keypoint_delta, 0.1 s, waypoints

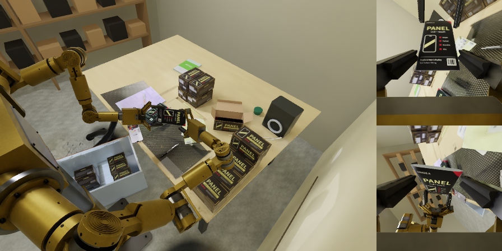R -45 790 723, -48 38 79, -4 89 -46, 91. L -137 798 752, 91 30 30, -7 81 -58, 88. Camera 983, 0 76 65, 100 0 0

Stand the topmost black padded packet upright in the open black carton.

R499497502500502499502502498 L500500500501491507499509494
